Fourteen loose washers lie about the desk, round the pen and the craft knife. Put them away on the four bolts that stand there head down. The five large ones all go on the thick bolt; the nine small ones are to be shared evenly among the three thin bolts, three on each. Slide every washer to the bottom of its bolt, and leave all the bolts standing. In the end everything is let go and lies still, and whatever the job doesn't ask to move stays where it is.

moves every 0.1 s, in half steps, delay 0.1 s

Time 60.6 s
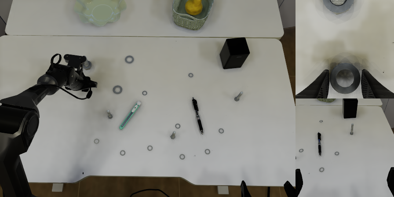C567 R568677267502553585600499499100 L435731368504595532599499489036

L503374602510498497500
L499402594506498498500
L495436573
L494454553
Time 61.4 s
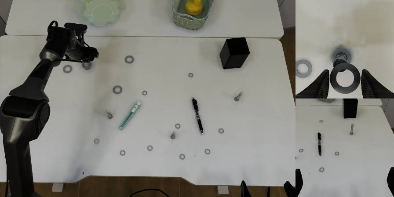C567 R568677267502553585600499499100 L437722385505595529599498489036

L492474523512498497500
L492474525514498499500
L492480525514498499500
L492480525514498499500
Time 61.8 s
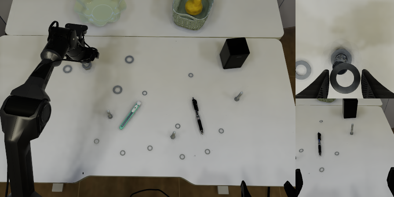C567 R568677267502553585600499499100 L437722386505595530599498489036

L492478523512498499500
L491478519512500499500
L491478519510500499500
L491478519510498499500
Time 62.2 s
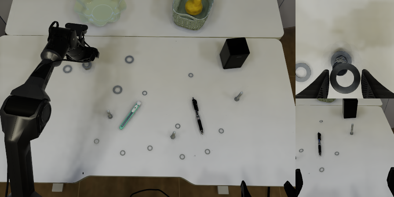C567 R568677267502553585600499499100 L437722386505595531599498490036

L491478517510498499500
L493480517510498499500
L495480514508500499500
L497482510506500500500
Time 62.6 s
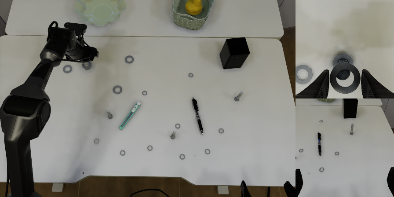C567 R568677267502553585600499499100 L437722387505594533599498490036

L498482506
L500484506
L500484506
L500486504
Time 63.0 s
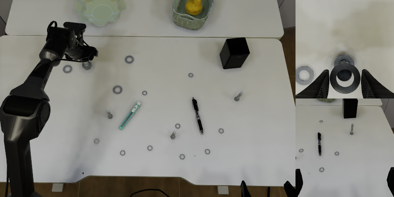C567 R568677267502553585600499499100 L436721388505594533600498490036

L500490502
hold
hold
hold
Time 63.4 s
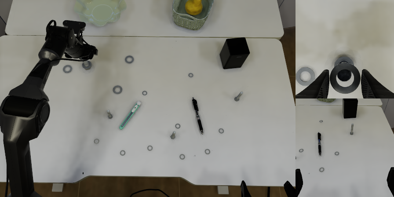C567 R568677267502553585600499499100 L436720388505594534599498490036

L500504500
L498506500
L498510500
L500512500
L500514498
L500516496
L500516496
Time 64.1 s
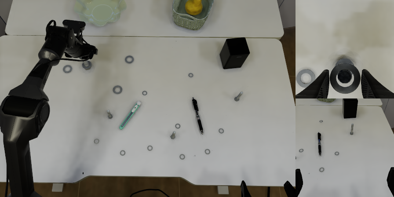C567 R568677267502553585600499499100 L436720389505593536599498490036

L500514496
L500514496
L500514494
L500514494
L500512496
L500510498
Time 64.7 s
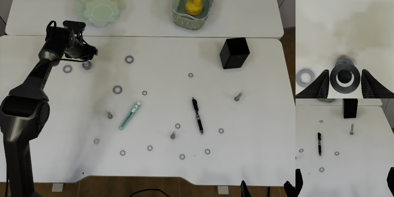C567 R568677267502553585600499499100 L436721389505593535599498490036

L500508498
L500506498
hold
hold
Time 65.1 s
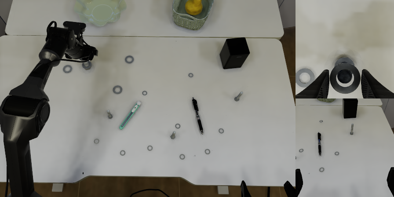C567 R568677267502553585600499499100 L436721388505594534599498490036

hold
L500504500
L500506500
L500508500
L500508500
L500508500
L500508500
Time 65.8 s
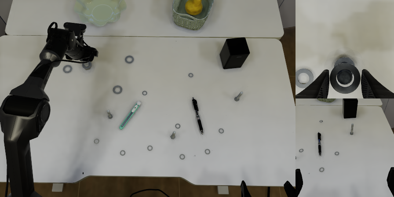C567 R568677267502553585600499499100 L436723388505594534599498490036

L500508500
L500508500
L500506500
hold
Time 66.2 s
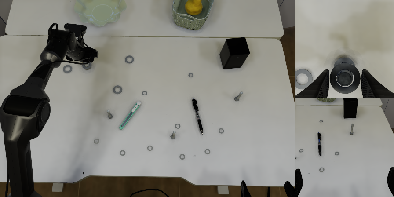C567 R568677267502553585600499499100 L436724388505594534599498490036

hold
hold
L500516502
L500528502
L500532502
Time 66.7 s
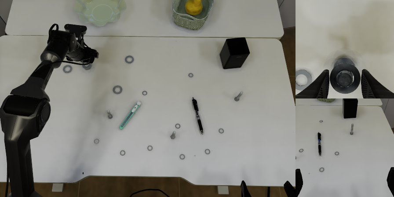C567 R568677267502553585600499499100 L436726388505594535599498490036

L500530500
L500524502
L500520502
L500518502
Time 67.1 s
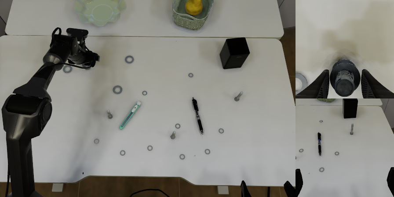C567 R568677267502553585600499499100 L437731388505594534599498490036

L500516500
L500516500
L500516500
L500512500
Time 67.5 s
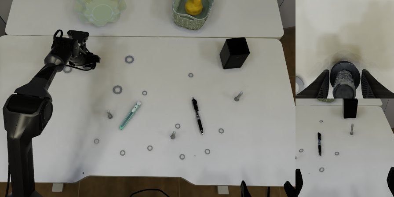C567 R568677267502553585600499499100 L437734388505594534599498490036

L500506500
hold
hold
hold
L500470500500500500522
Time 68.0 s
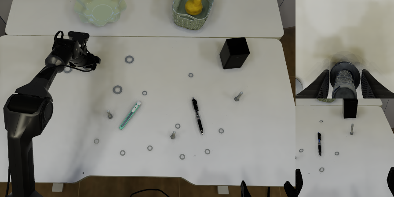C567 R568677267502553585600499499100 L437735388505594534599498490036

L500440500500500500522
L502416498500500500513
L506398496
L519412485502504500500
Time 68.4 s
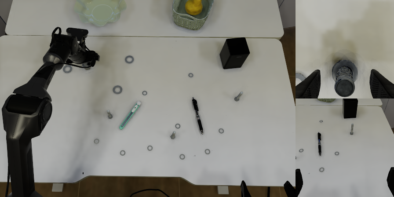C567 R568677267502553585600499499100 L436726389505594535599498490057

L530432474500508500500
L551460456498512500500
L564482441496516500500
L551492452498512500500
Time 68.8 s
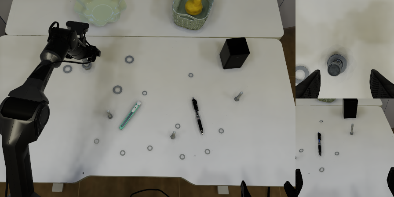C567 R568677267502553585600499499100 L444719382507594533599498484057

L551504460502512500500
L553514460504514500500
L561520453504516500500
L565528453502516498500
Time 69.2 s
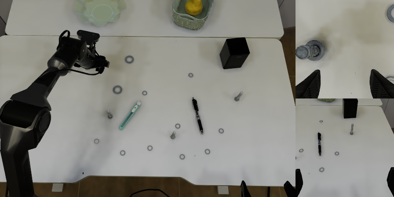C567 R568677267502553585600499499100 L452723374510594532597498476057

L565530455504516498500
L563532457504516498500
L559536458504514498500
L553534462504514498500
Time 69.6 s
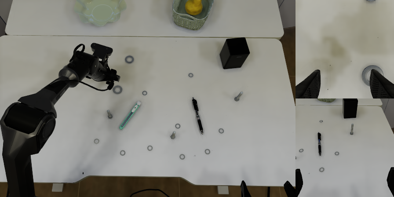C567 R568677267502553585600499499100 L461730367513594531595498468057

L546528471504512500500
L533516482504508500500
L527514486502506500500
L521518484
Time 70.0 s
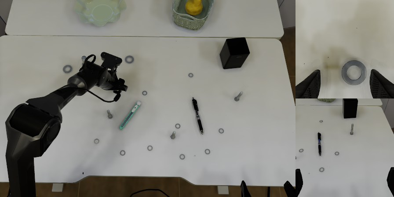C567 R568677267502553585600499499100 L466733364515593533593498464057

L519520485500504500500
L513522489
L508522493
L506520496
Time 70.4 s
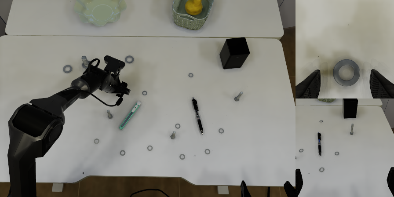C567 R568677267502553585600499499100 L467737362515593532593498462057

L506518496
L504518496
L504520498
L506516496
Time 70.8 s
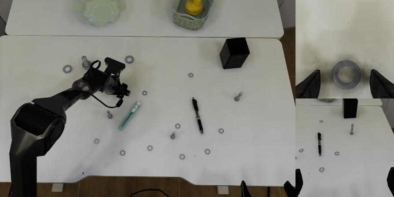C567 R568677267502553585600499499100 L468739362515593533593498462057

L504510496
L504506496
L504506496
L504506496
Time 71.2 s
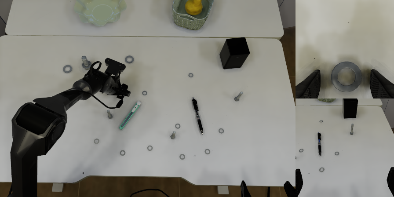C567 R568677267502553585600499499100 L468740362515593533592498462057

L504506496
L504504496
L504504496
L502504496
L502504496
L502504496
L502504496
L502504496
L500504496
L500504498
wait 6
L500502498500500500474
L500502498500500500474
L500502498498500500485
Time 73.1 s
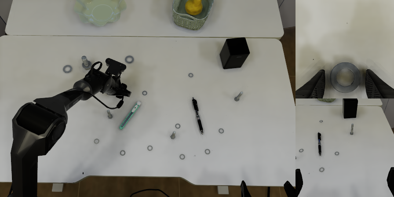C567 R568677267502553585600499499100 L468740362515593533592499461036

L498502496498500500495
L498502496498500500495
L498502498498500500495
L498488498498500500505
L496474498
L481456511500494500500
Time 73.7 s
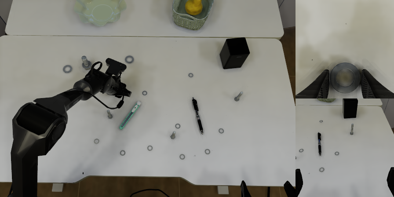C567 R568677267502553585600499499100 L468740362515593532592498462036

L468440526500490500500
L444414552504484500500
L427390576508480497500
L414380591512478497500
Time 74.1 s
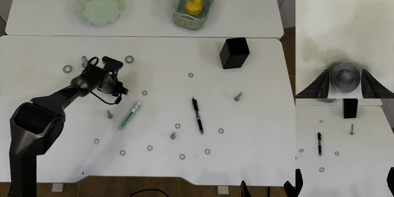C567 R568677267502553585600499499100 L460733366512595529595498470036

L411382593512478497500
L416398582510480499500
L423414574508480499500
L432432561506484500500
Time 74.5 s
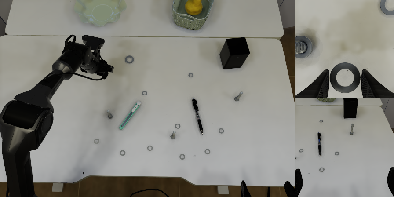C567 R568677267502553585600499499100 L449722378509594532598498480036

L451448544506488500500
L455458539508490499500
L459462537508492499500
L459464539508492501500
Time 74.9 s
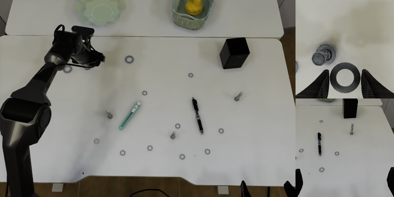C567 R568677267502553585600499499100 L443720383507595531599497486036

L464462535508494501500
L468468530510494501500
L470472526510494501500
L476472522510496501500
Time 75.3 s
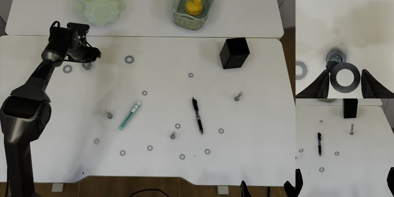C567 R568677267502553585600499499100 L439721385506595530599497489036

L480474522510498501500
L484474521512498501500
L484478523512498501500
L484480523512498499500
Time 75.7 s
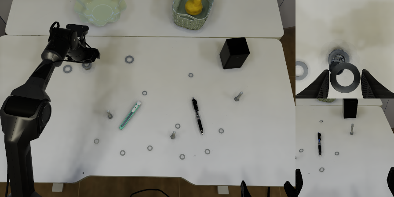C567 R568677267502553585600499499100 L439722385506595530599497489036

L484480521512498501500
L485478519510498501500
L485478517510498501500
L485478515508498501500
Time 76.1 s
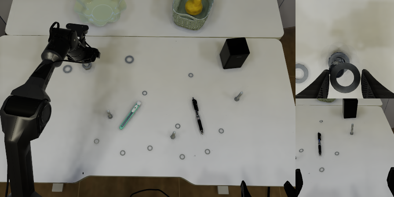C567 R568677267502553585600499499100 L439722386506595531599497489036

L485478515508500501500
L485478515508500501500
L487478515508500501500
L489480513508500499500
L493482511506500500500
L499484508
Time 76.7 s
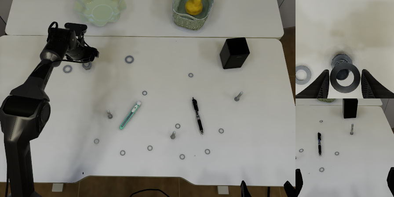C567 R568677267502553585600499499100 L436722388506594533599498490036

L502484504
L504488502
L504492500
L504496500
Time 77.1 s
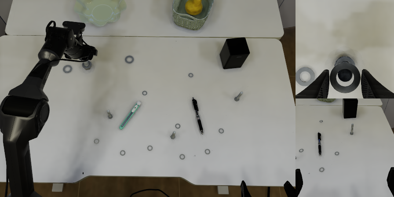C567 R568677267502553585600499499100 L436720388506594534599498490036

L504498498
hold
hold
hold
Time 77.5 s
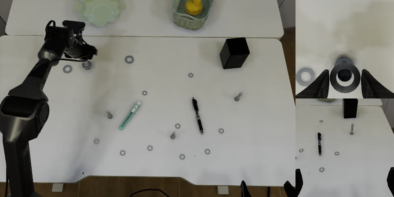C567 R568677267502553585600499499100 L437720388506594535599498490036

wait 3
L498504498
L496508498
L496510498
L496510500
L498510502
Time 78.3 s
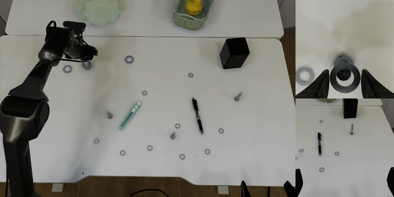C567 R568677267502553585600499499100 L437720388506594534599498489036

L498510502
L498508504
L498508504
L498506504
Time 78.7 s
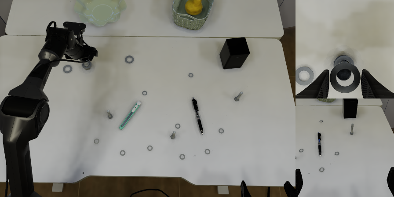C567 R568677267502553585600499499100 L437721388506594534599498489036

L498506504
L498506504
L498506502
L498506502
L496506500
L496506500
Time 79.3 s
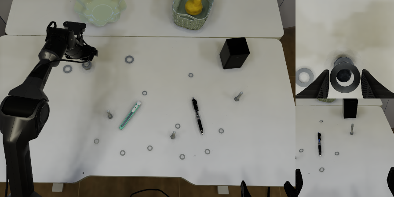C567 R568677267502553585600499499100 L437721388506594535599498489036

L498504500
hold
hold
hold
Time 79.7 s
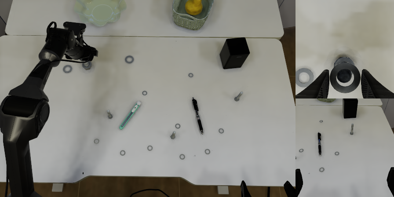C567 R568677267502553585600499499100 L436722388506594535599498490036

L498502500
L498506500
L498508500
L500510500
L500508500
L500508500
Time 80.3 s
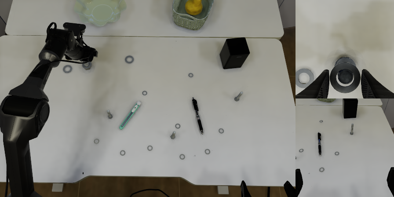C567 R568677267502553585600499499100 L436723388506594535599498490036

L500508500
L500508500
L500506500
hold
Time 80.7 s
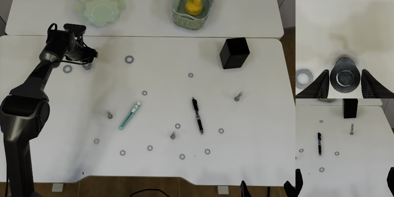C567 R568677267502553585600499499100 L436724388506594535599498490036

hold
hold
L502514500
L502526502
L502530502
